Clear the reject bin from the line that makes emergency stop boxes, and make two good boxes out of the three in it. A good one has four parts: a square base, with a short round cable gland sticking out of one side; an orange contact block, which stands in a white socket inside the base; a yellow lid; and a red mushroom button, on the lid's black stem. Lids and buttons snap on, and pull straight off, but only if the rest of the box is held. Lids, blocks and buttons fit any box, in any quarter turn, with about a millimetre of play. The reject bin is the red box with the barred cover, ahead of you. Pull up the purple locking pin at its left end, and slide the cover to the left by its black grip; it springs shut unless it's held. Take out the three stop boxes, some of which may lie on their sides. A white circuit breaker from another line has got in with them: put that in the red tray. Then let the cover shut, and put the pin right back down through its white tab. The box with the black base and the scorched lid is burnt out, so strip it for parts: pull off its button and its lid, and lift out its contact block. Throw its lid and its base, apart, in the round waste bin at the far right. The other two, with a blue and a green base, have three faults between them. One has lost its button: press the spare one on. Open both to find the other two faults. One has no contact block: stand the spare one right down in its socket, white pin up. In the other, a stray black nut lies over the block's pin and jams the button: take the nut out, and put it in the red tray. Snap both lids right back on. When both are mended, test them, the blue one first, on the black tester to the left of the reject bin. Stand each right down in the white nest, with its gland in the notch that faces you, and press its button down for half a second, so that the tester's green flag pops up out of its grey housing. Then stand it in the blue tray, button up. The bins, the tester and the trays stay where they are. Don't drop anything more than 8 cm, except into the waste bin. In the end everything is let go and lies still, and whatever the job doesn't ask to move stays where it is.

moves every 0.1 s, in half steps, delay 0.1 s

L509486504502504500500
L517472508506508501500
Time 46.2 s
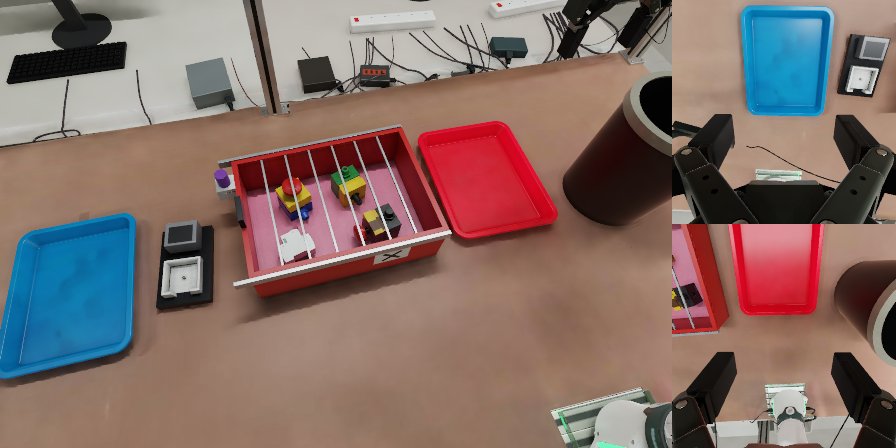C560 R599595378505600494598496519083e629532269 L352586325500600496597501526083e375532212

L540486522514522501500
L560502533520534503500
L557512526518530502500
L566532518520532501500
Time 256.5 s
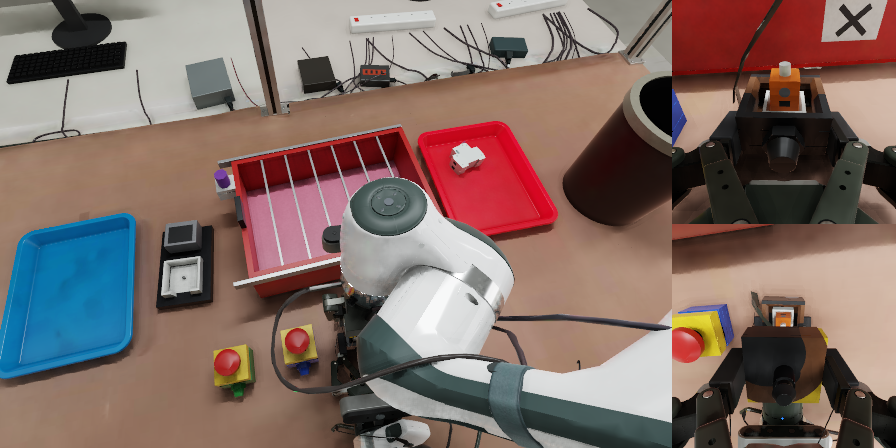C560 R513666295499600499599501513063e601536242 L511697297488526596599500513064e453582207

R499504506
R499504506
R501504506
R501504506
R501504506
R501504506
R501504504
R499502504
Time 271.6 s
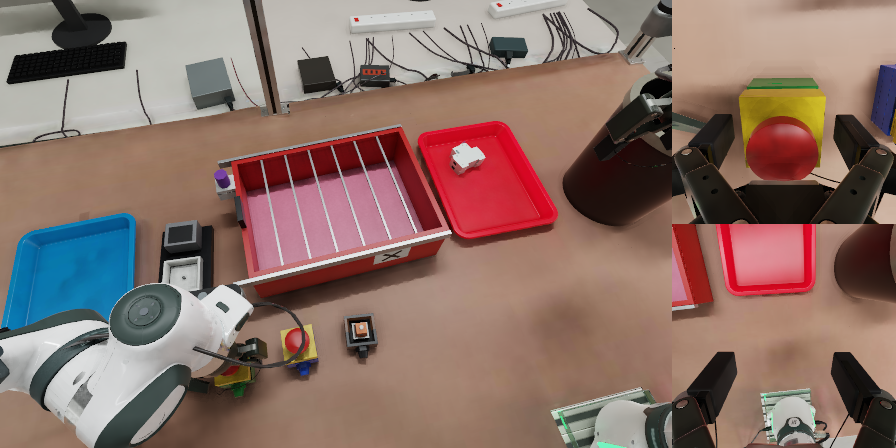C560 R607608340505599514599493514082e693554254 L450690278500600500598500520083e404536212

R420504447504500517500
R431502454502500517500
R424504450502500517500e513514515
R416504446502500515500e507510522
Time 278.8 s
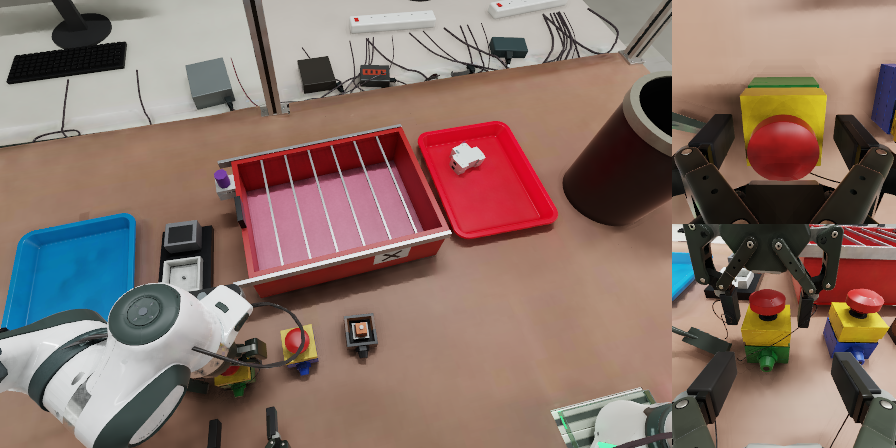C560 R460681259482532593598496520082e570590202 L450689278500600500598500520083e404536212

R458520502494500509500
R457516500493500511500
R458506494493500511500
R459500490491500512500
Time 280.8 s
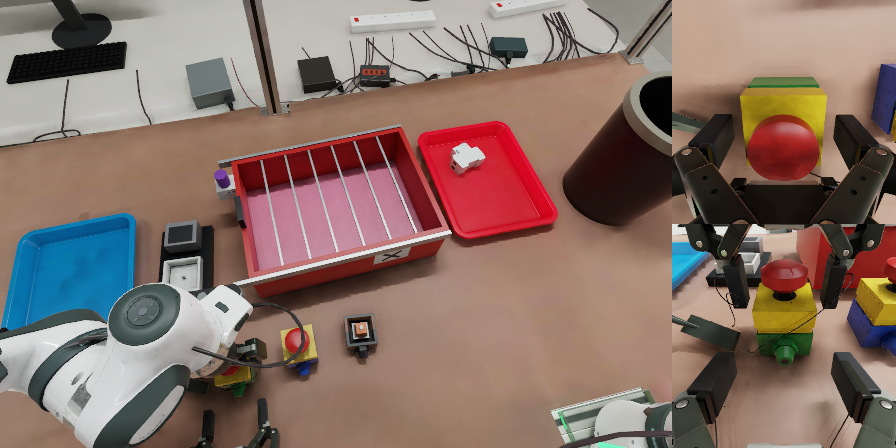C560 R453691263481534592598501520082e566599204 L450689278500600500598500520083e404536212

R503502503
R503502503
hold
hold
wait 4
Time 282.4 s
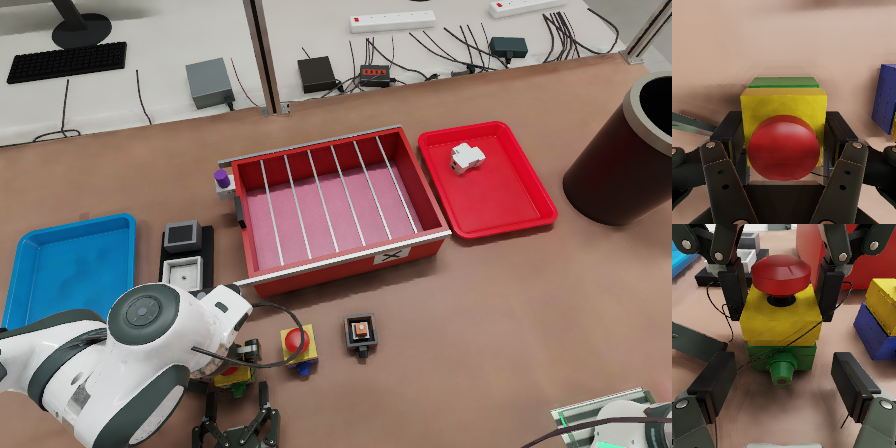C560 R453694271482535592598500520082e564601207 L450689278501600500598500520063e403536212

R491506518 L500492500
R489504518 L500490500
R489504518 L500488500
R489506518 L500488500
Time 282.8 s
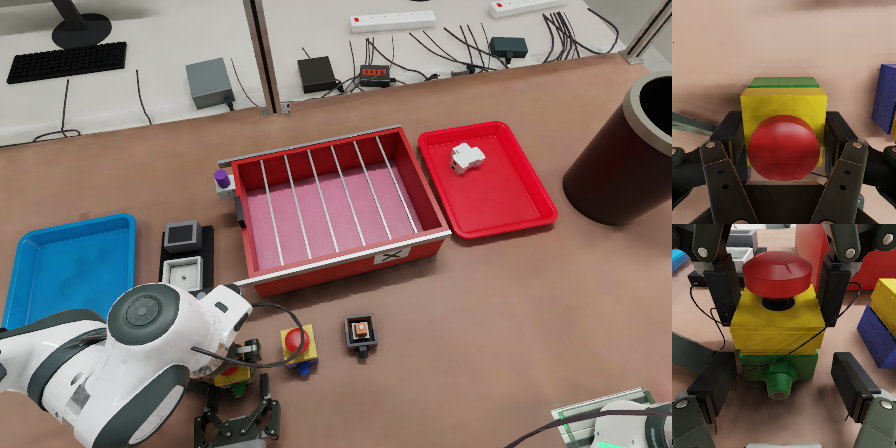C560 R452696274482535592598500519082e563602209 L450689278501600500598499520063e403536212

R489506518 L500488500
R487506518 L500488498
R488504516 L500488498
R487500509 L500490498
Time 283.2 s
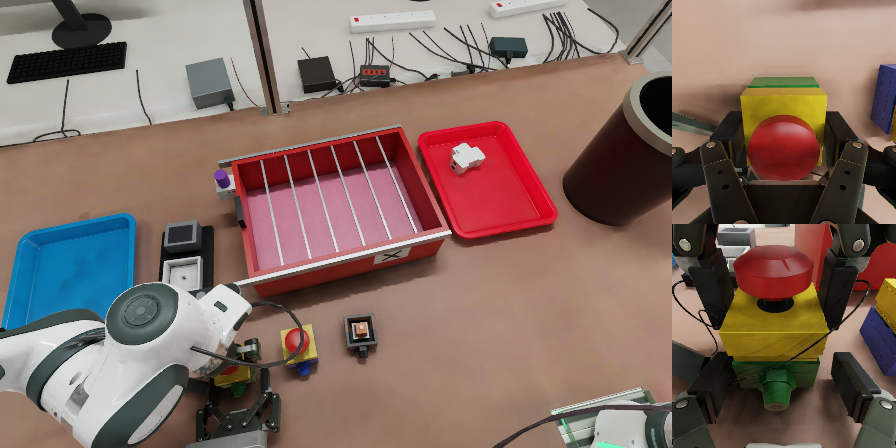C560 R452697277482535592598500519082e563603210 L450689278501600500598499520063e403536212

R487498503e498514500 L499492498
R488496499e500514498 L499496498
R488498497
R493498496
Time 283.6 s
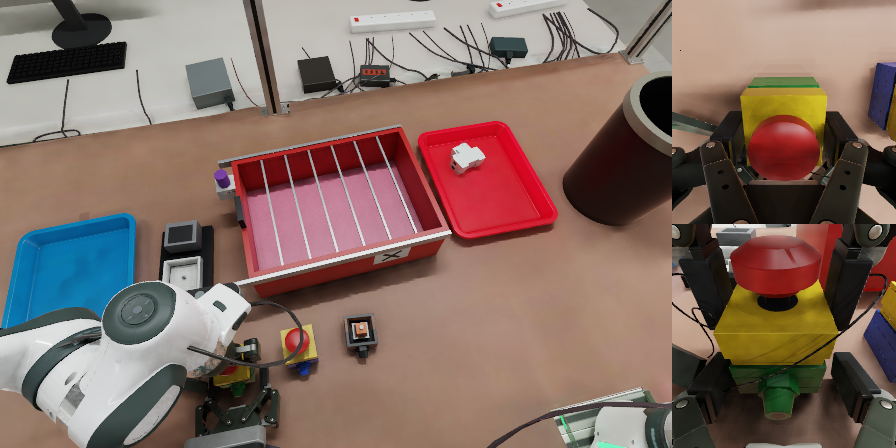C560 R451697278481535592598500520082e562603210 L450687278501600500598499520063e402535211

R497500495
hold
hold
hold
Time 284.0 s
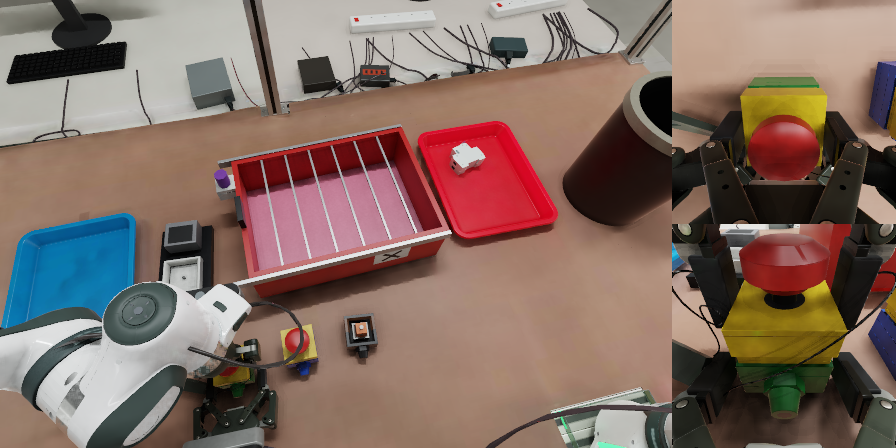C560 R450697278480534592598500521082e562604210 L450687277501600500598499520063e402535211

hold
hold
hold
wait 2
R502500500500502500460
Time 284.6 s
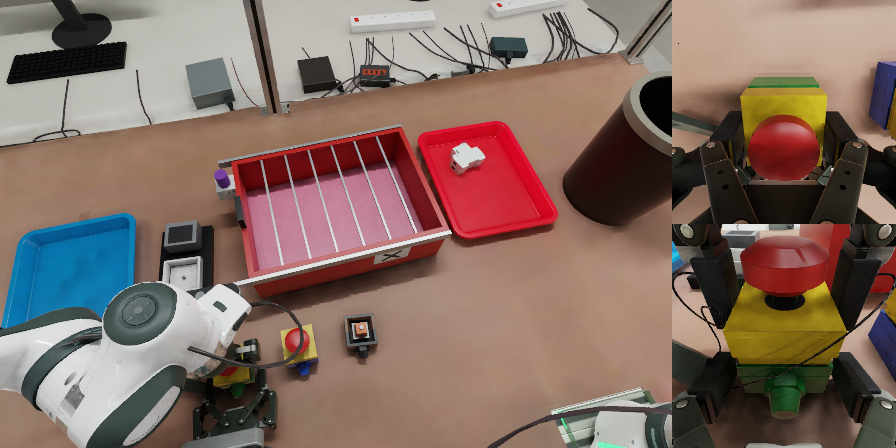C560 R450697278480534592598500521082e562605210 L450687277501600500598499520063e402535211

R502500500500502500460
R502500500500502500460
R502500500500502500460
R502500500500502500460
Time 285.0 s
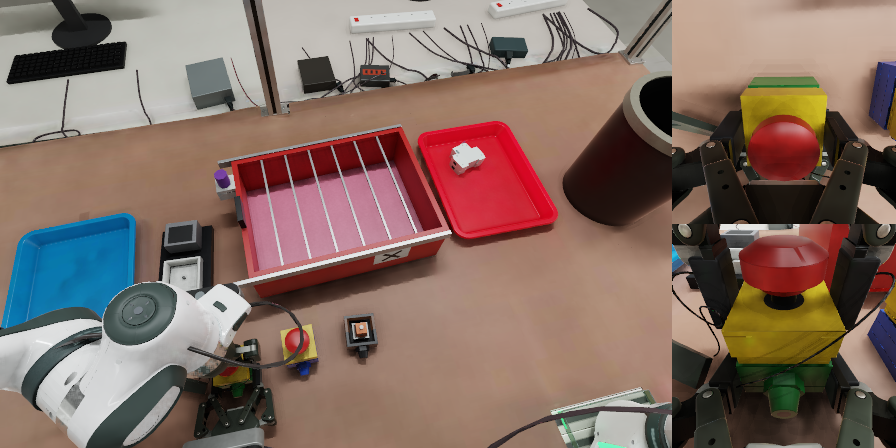C560 R451697278481534592598500520063e562605210 L450687277501600500598499520063e402535211

R502500500500502500460
R502500500500502500460
hold
hold
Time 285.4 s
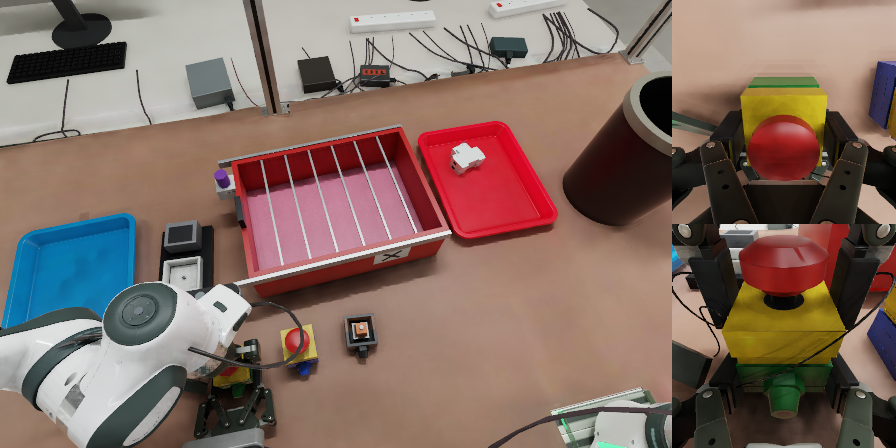C560 R451697278481534592598500520063e562605210 L450687277501600500598499520063e402535211

hold
hold
hold
hold
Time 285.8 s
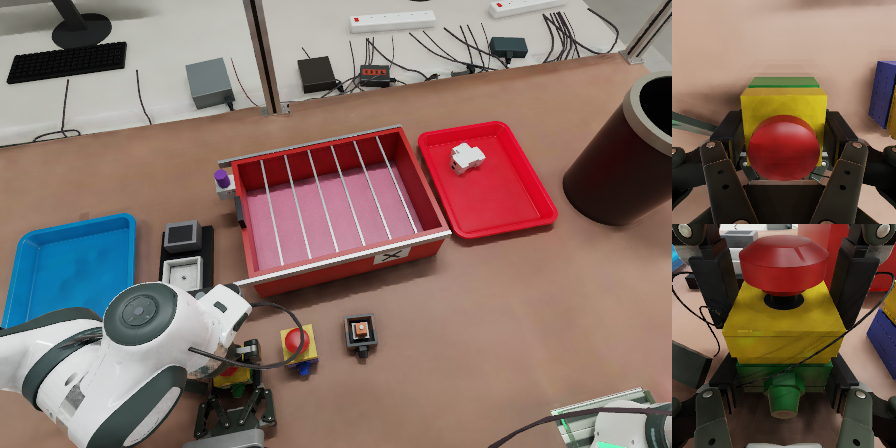C560 R451697278481534592598500520063e562605210 L450687277501600500598499520063e402535211

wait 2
L499496504
L499492504
L500482502
L500472502
L498464500
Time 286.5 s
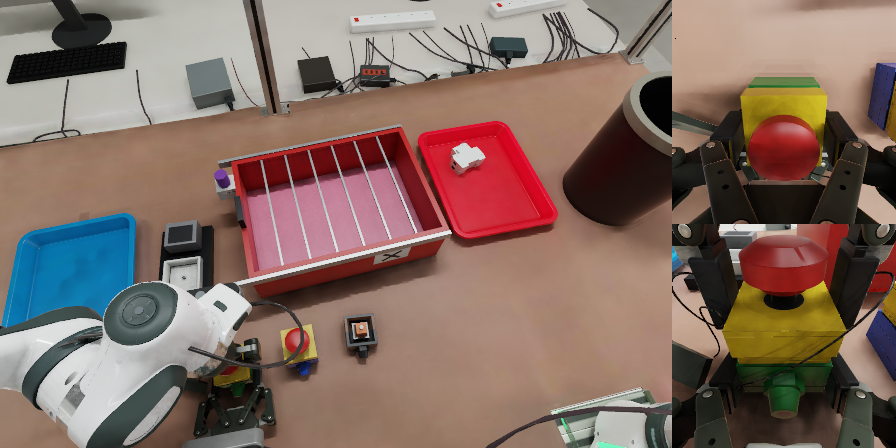C560 R451697278482534592598501519063e562605210 L450687278500600500598500520063e402535211

L499454498
R500504498 L500448498
R502506499 L500440498
R504510499 L502440499
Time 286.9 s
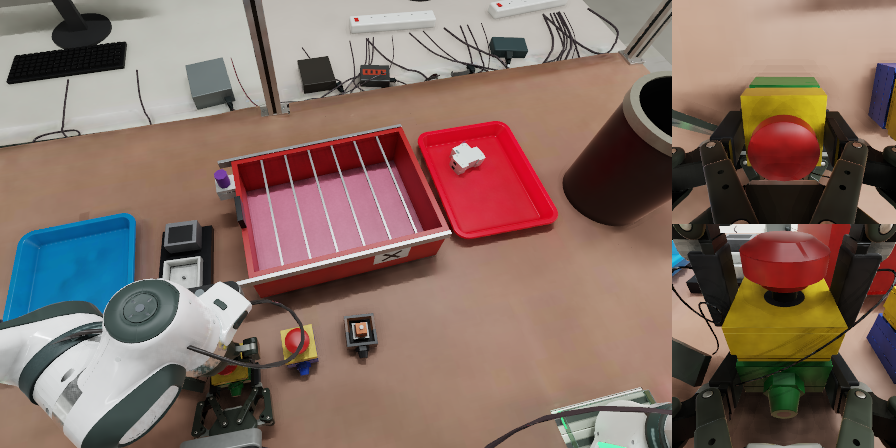C560 R450696278482533593598501519063e562605210 L449685278499600500598501520063e400534210

R504508499 L502446499
L503444495
R495492503 L504440493
R495492503 L492432490
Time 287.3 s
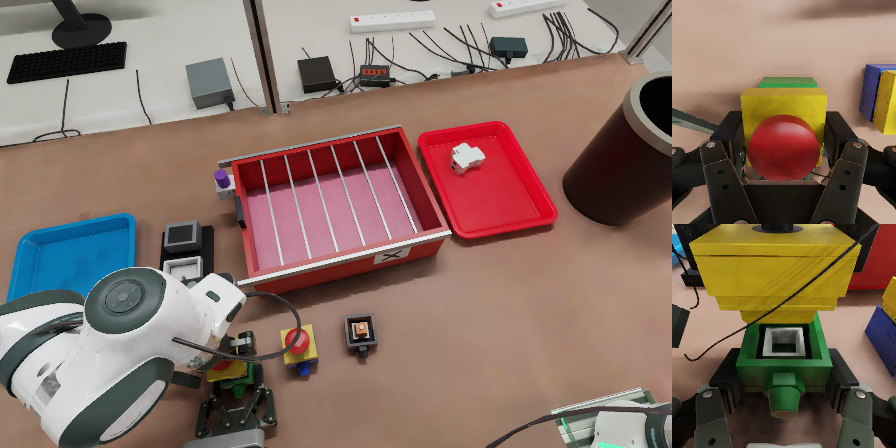C560 R451698278482534592598500519063e562605210 L449678279500600500598500520063e395533207

R495492503 L480426489
R496492501 L453440489
R498492501 L433458486
R498494500 L415476479
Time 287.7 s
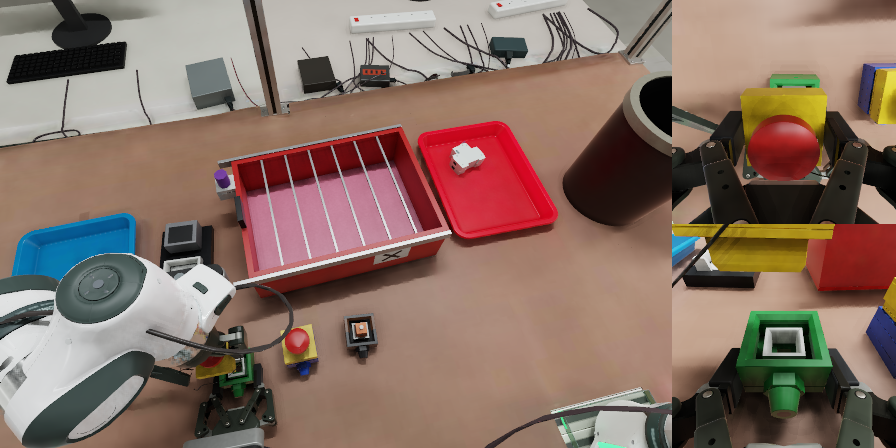C560 R451697278482534592598500519063e562605210 L445671279499600500598501520063e389531204

R500494500 L406488473
R500500498 L406492471
R501504496 L410490472501504494490
R501504496 L412490474501504494490
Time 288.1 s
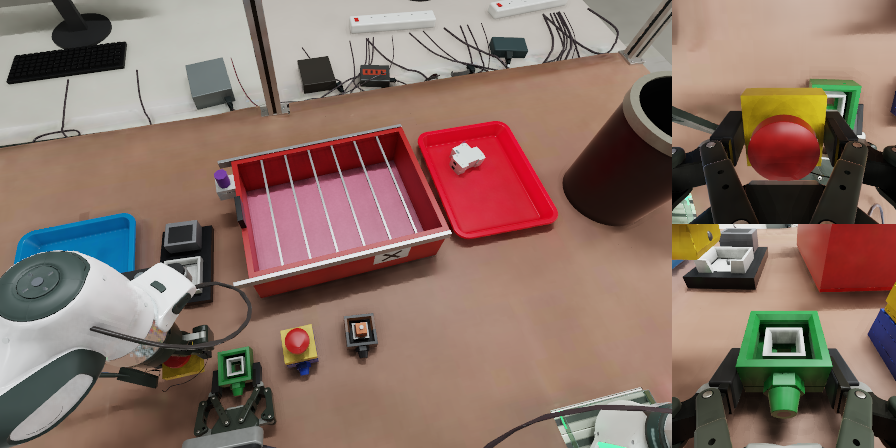C560 R451697278482534592598500519063e562605210 L431670278498600499597502522063e381529200

R501504496 L419488476502506492490
R501504496 L444488478502506492490
R501504496 L455490481502506492490e458500455
R502504499 L463492483503506495490e467500459
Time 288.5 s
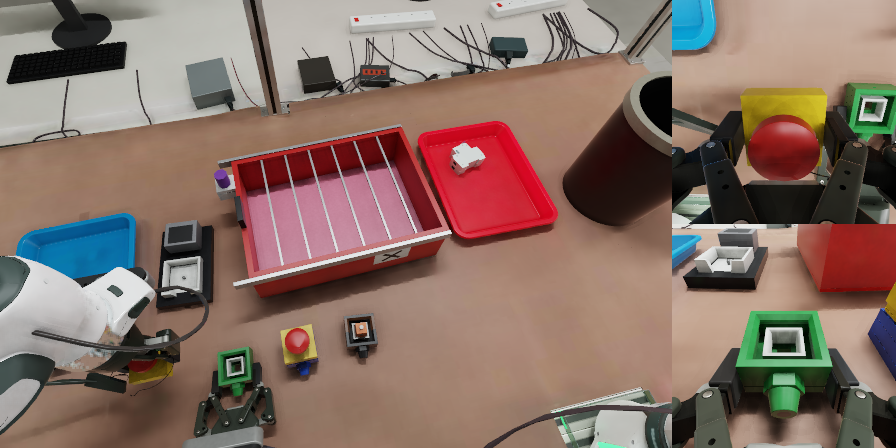C560 R451697278482534592598500519063e562605210 L419670276498600499597502523063e374529196

R502504499 L464494487503506495490
L470492488503506495490
L478492490503506495490
L486494490503506495490
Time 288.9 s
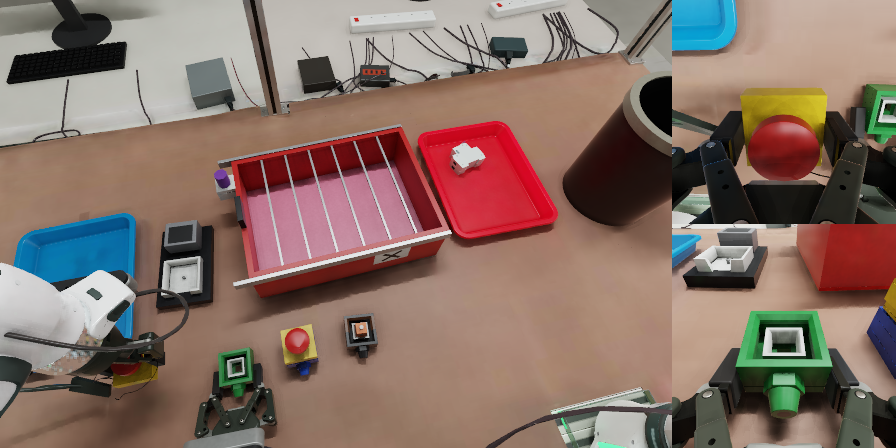C560 R451698278482534592598500519063e562605210 L413671275498600498597502523063e371529194

L490500491503506495490
L492504492505506495490
L491506494505506495490
L491508496503506495490
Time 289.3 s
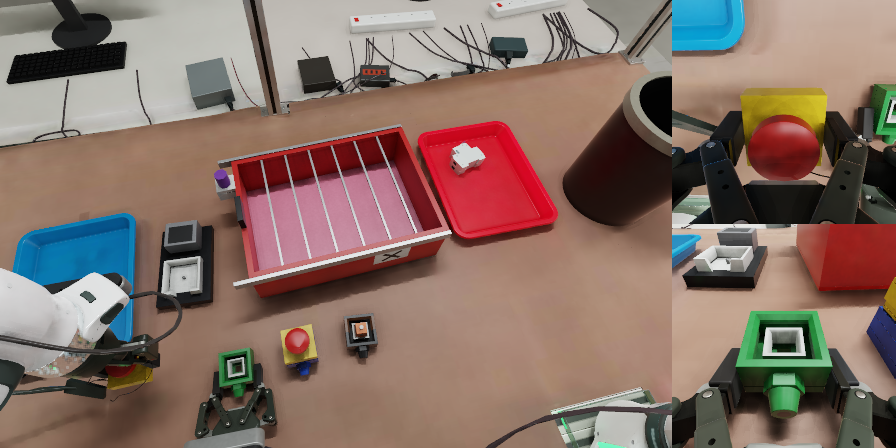C560 R451698278482534592598500519063e562605210 L411672275498600498597502522063e371529193

L493504496503504495490
L496500499503504495490
L498498500503506495490
L500498500503506495490
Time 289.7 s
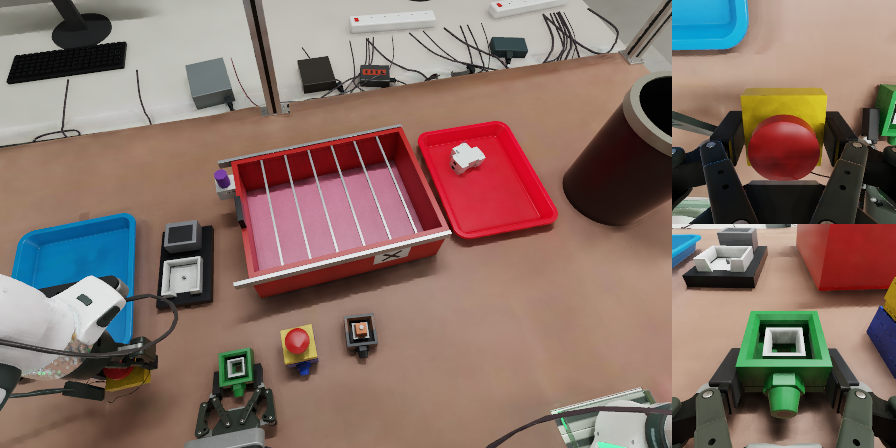C560 R451698278482534592598500519063e562605210 L409673274498600498597502522063e370529193

L502498499503506495490
L502498499503504495490
L503496497503504497490
L503496497
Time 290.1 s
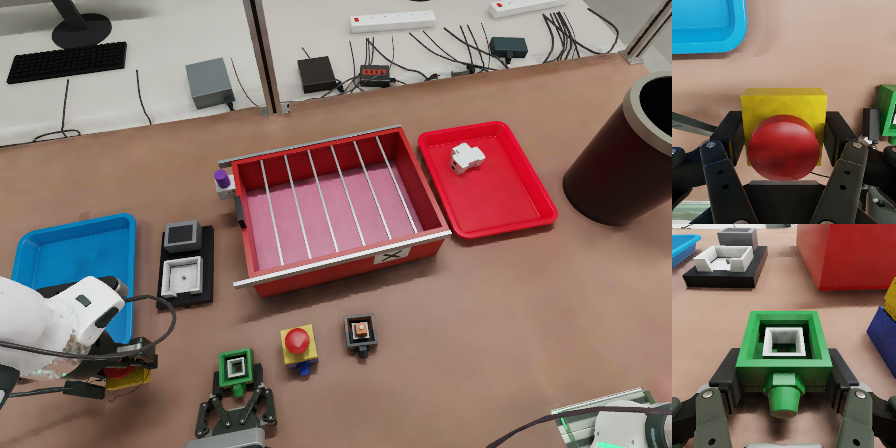C560 R451698278482534592598500519063e562605210 L409673274499600499598501521063e370529193

L503494497
L505494497
L505494497
L502496499
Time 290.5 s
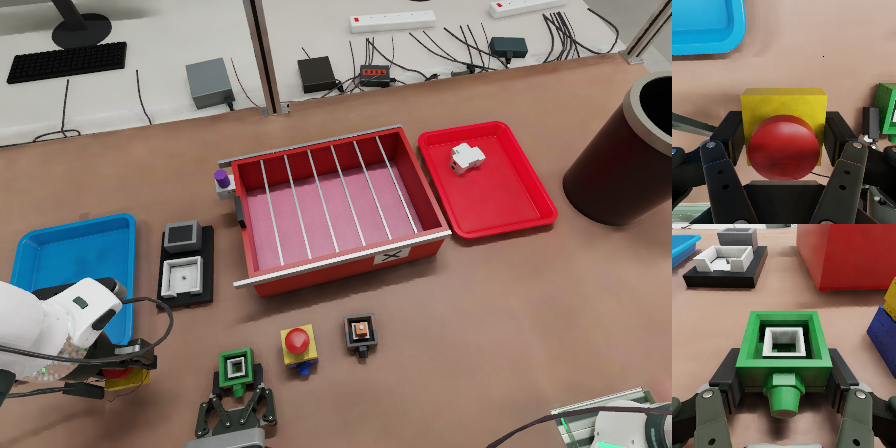C560 R451698278482534592598500519063e562605210 L409673274500600500598500520063e370529192

hold
hold
hold
hold
R498500500500498500520
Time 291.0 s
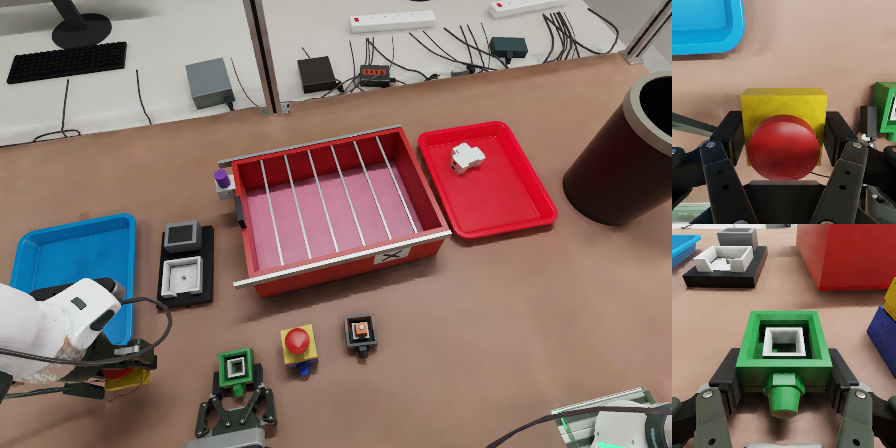C560 R451698278482534592598500519063e562605210 L409672274501600500598499520063e369529191

R498500500500498500520
R498500500500498500520
R498500500500498500513
R496498499
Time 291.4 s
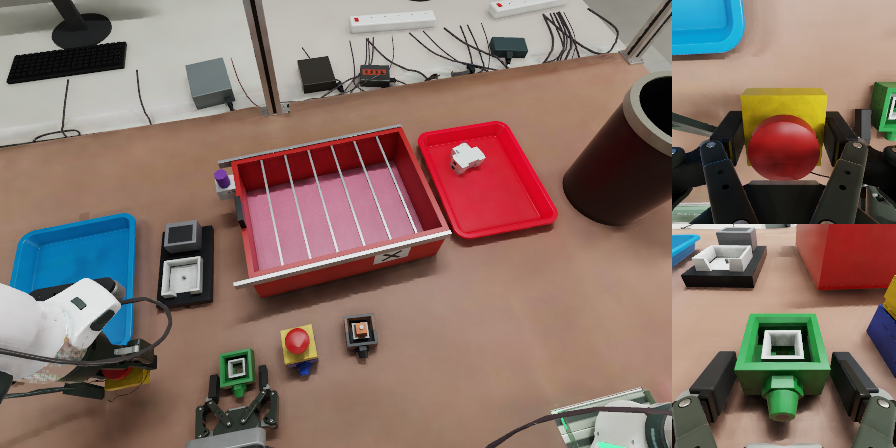C560 R451698278482534592598501519082e562605210 L409672274501600500598499520063e369529191

R496496499
R496496499
R496496499
hold
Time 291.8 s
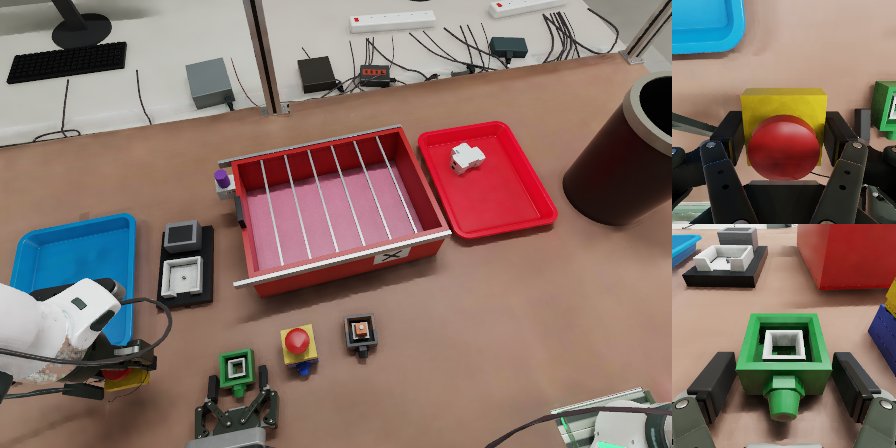C560 R451698278481534592598501520082e562606210 L409672274500600500598500520063e369529191

hold
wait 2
R504480499
R504462499
R510436500497502497500
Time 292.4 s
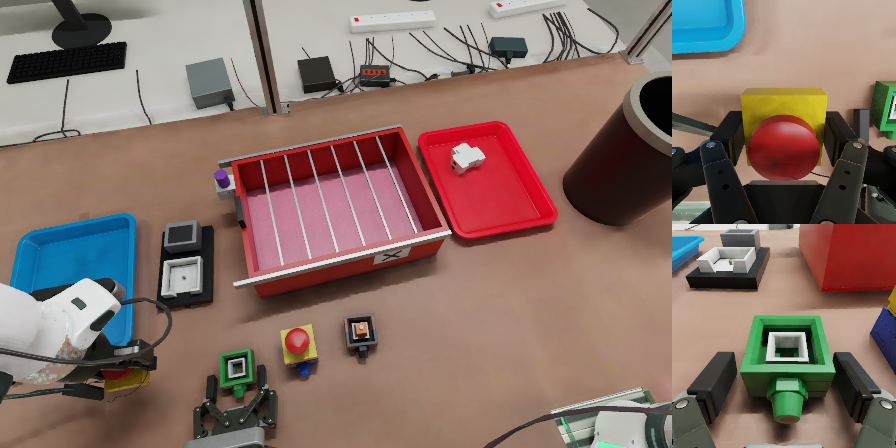C560 R450697278480533592598501521082e562605210 L409672274500600500598500520063e369529191

R516418500493504496500
R526406502489504493500
R534402502487504493500
R544404505487504493500
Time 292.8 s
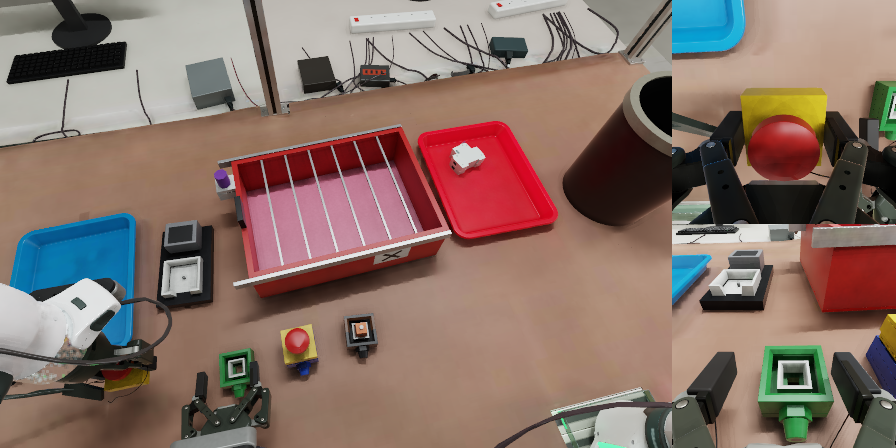C560 R449686278480534592598503520082e564598209 L409672274500600500598500520063e369529191

R550410504488504491500e540390487
R564414508486504490500e548390487
R572418509486502490500
R591428514484504490500
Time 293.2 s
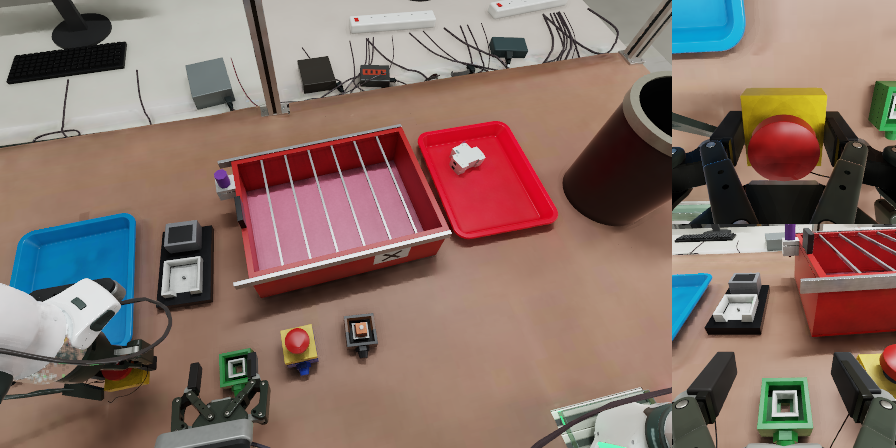C560 R452670280481536591598503519082e568585208 L409672274500600500598500520063e369529191

R605438516482504489500
R615456518482504491500
R619470519482502491500
R619488519483502492500
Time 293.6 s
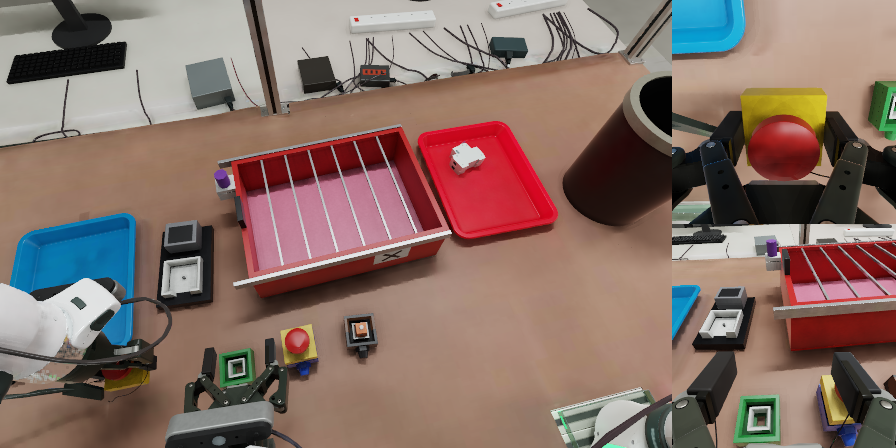C560 R462659284484540590599503516082e575571207 L409672274500600500598500520063e369529191

R617500517483502492500e567414510
R616514516485502494463e564426509
R612520515486500497463
R610528515486500497464
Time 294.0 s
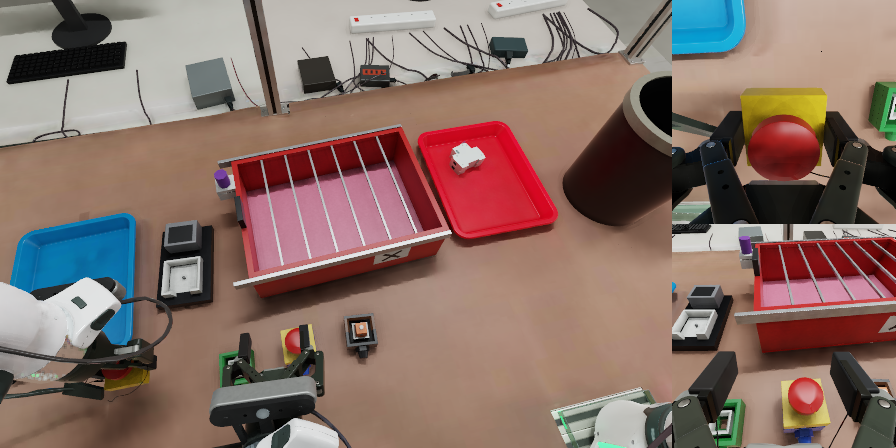C560 R476657289486545588599501515073e583560208 L409672274500600500598500520063e369529191

R610534515484502496479
R608540514484502496493
R604544513484502498500e542458514
R578534503488500499500e533468510
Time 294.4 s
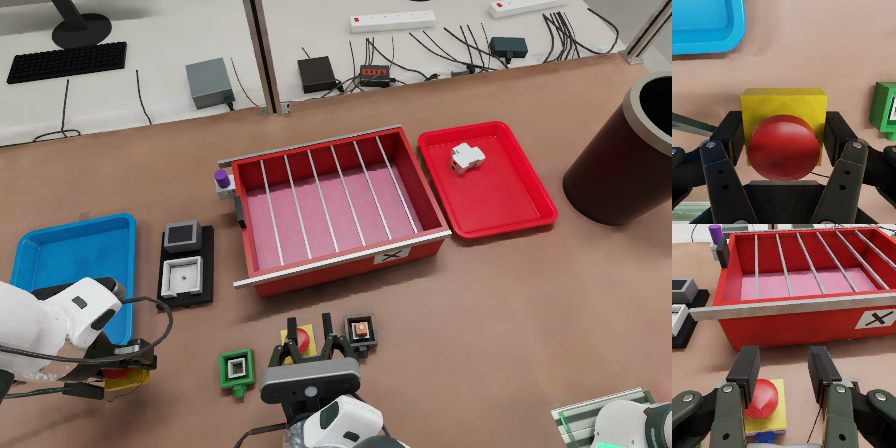C560 R490661294488549586599500514045e589555209 L409673274500600500598500520063e369529192

R576538502488500499500
R576544502490500498500
R564540501490500498500
R561544503490502498500
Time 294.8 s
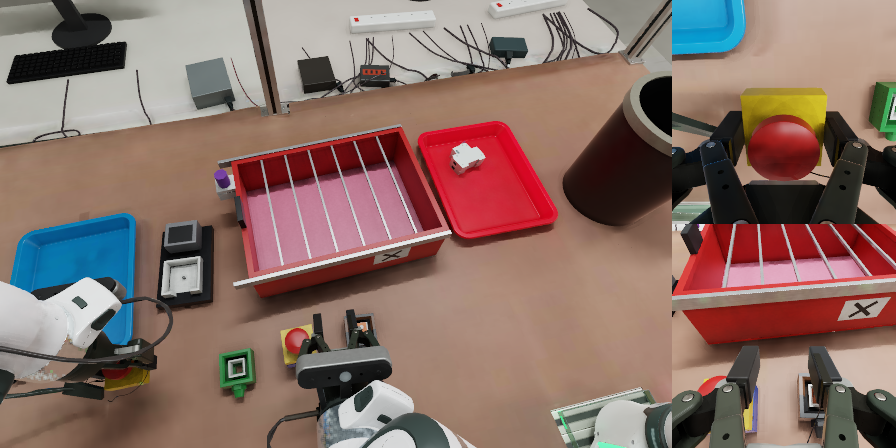C560 R500667296488552585599501513045e592552209 L409673274500600500598500520063e369529192

R553542501490502500500
R548540499490500500500
R544536498492500500500
R535530498494500499500e505498497
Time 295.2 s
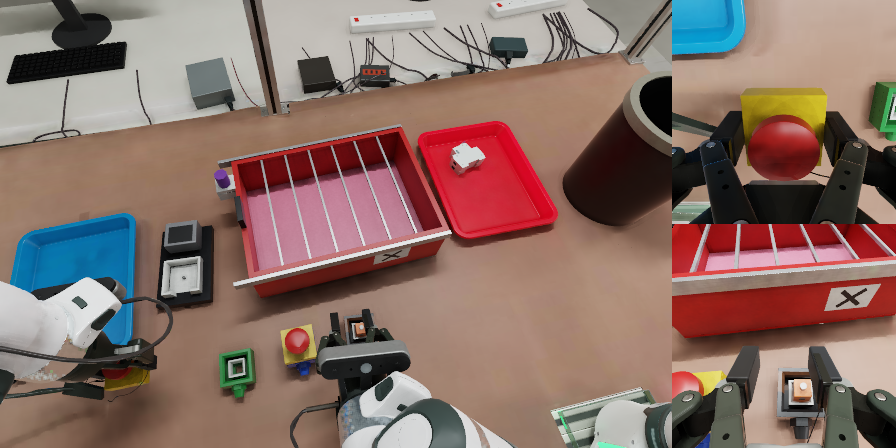C560 R507672298489554583599501512045e592552209 L409673274500600500598500520063e369529192

R526528496
R518526494
R514526495
R511526497
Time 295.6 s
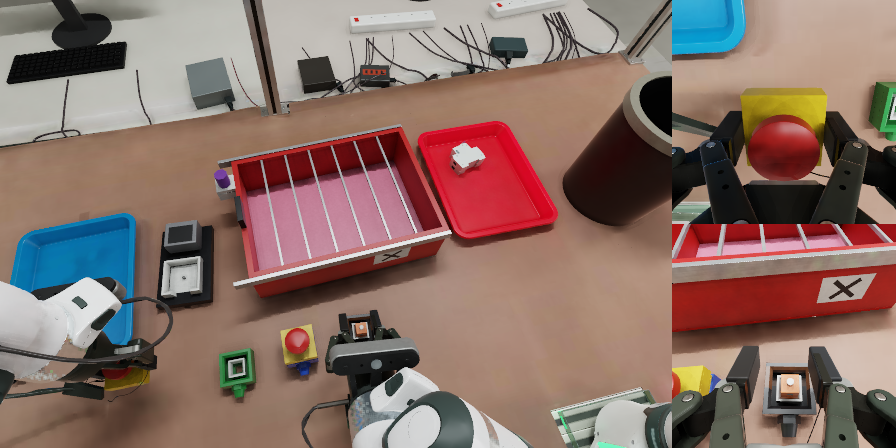C560 R511676298490556582599501512045e592552209 L409673274500600500598500520063e369529192

R509528498498500500500
R509532498
R506528499
R506526501
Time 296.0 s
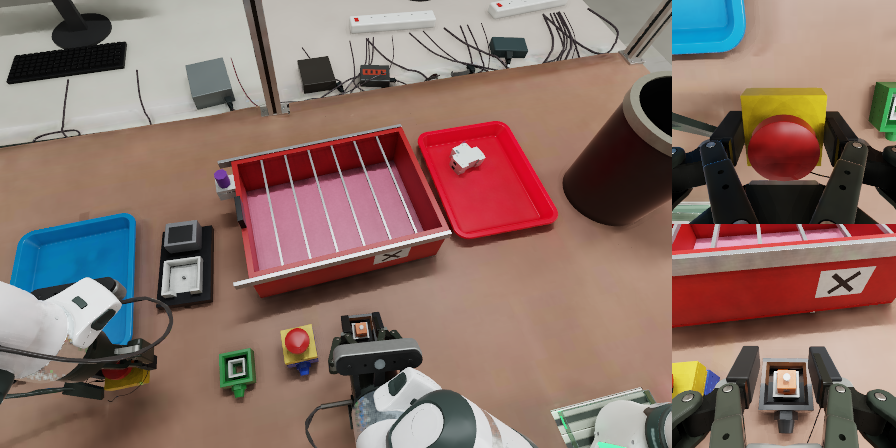C560 R512677298489558581599501512045e592552209 L409673274500600500598500520063e369529192

R503522503
R501520502
R501520502
R502520500
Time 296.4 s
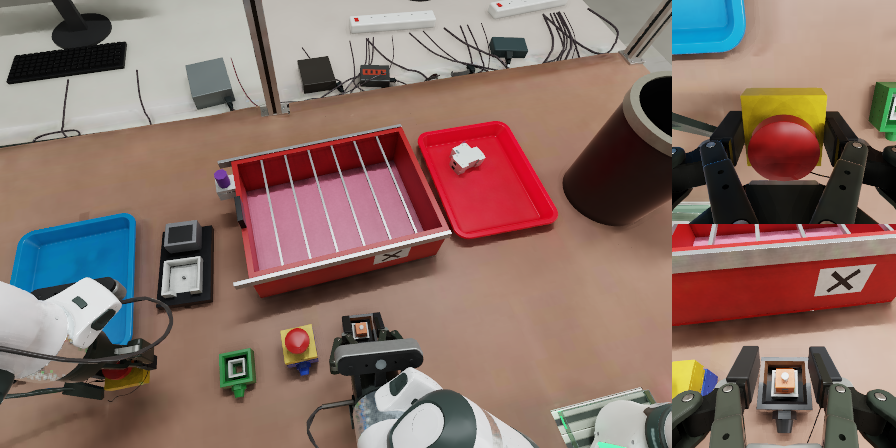C560 R512678298489558581599501512045e591553209 L409673274500600500598500520063e369529192

R501516502
R500510502
R496504501
R494500501
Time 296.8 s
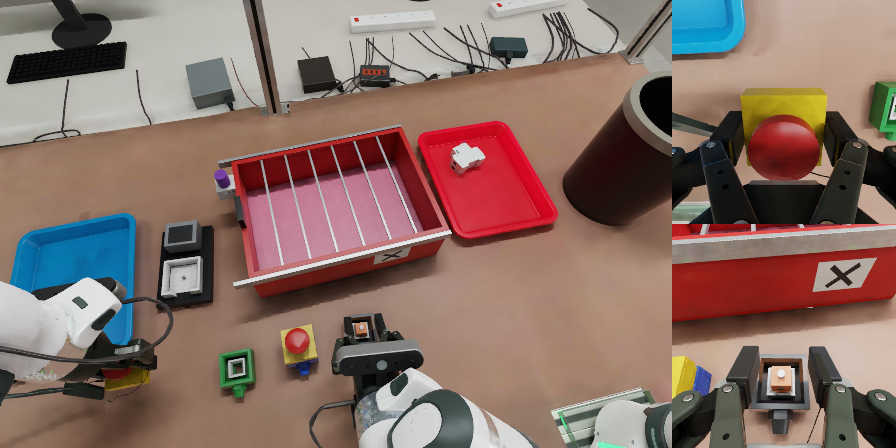C560 R513681298490557581599500512045e590554208 L409673274500600500598500520063e369529192

R492496498
R492496498
R494496499
hold
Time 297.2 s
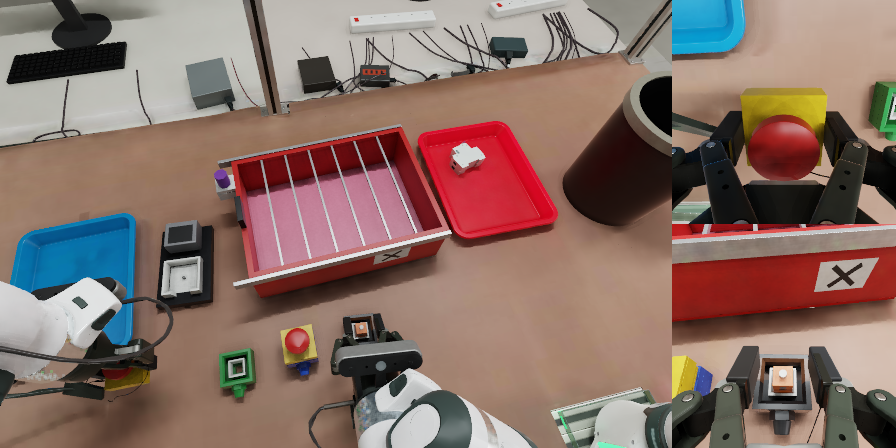C560 R512681298489557581599501512045e590555208 L409673274500600500598500520063e369529192

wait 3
R502508499
R502518499
R500524500
R500528502
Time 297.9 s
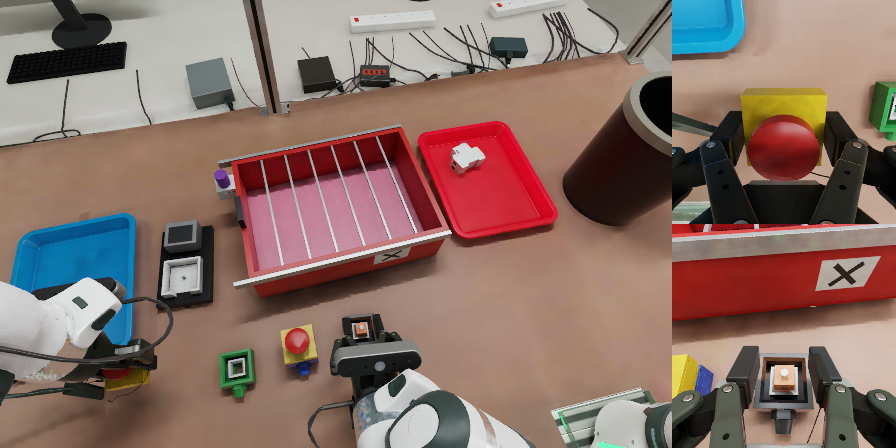C560 R512681298490557581599500512045e589555208 L409673274500600500598500520063e369529192

R498526501
R496522501
R496520501
R496520501
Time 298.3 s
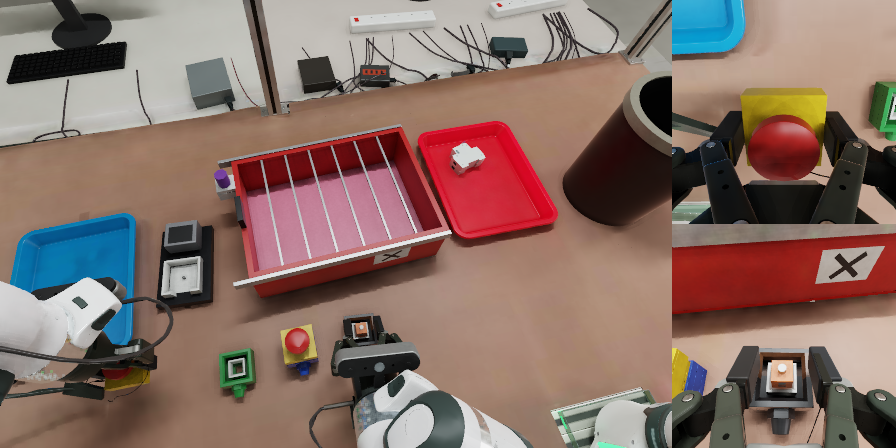C560 R513685298490557581599500512045e587557207 L409673274500600500598500520063e369529192

R496522501
R496516501
R496510501
R496506501
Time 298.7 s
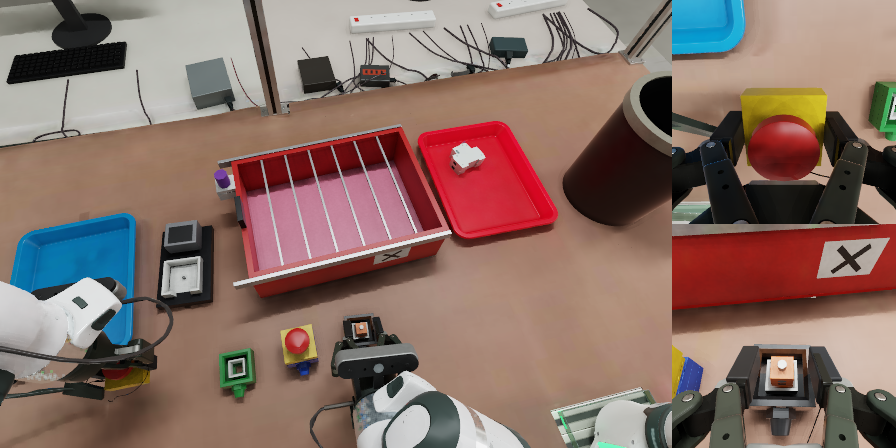C560 R513687298490557581599500512045e586559206 L409673274500600500598500520063e369529192

R496504499
R496504499
R496502499
hold
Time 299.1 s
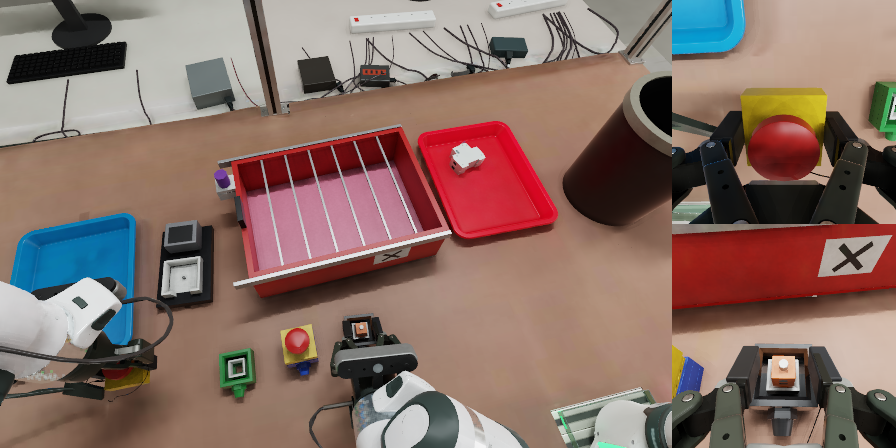C560 R512688298490557581599500512045e586560206 L409673274500600500598500520063e369529192

hold
hold
hold
hold
